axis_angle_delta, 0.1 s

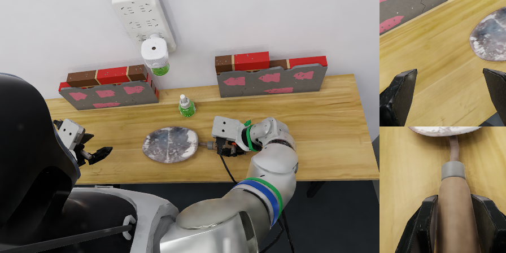R 271 -100 11, 5 71 -70, 100 -7 0, 31. L 237 204 93, 66 -34 -67, -46 -89 0, 67. Camera -17 -189 717, 43 22 -88, 11 -97 -20

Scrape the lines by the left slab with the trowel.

right position: -0.3 0.5 1.5; rotation: -0.92 0.30 0.26 1.1; gripper: 0.0
left position: 0.0 0.0 0.0; gripper: 6.8
